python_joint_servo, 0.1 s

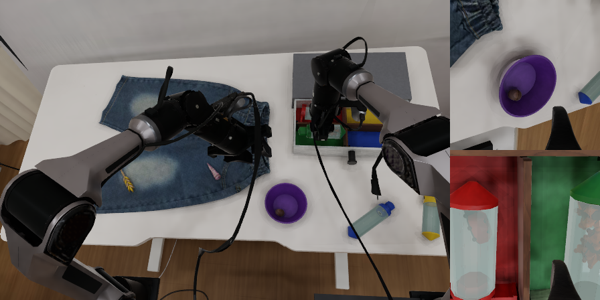R joints 24 138 -111 2 71 117, 412 -108 76, -12 1 -99, -99 5 12, 35. L joints -29 101 -67 -34 48 -14, 293 40 197, 0 -51 -86, 9 -86 51, 41. Camera 1 1 856, 41 15 -90, 5 -99 -14
right.servo_j([0.415, 2.416, -1.930, 0.041, 1.240, 2.037])
right.gripper.move(0.035)
left.servo_j([-0.515, 1.764, -1.172, -0.589, 0.837, -0.242])
left.gripper.move(0.041)

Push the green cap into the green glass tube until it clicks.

right.servo_j([0.416, 2.429, -1.908, 0.038, 1.197, 2.031])
right.gripper.move(0.000)
left.gripper.move(0.042)
